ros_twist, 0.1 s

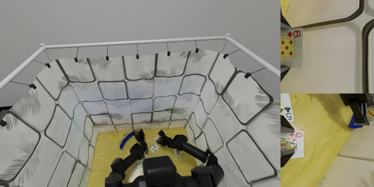R 455 -126 39, 49 41 -77, 65 -76 0, 30. L 575 85 56, 93 23 -29, 24 -97 0, 62. Camera -64 75 1297, 70 -4 -72, -9 -100 -3

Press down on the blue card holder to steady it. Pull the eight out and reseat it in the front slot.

right_twist: {linear: {x: 0.000, y: 0.000, z: 0.000}, angular: {x: 0.00, y: 0.00, z: 0.00}}
right_gripper: {position: 0.030}
left_twist: {linear: {x: 0.005, y: -0.001, z: -0.002}, angular: {x: 0.02, y: 0.02, z: -0.02}}
left_gripper: {position: 0.056}
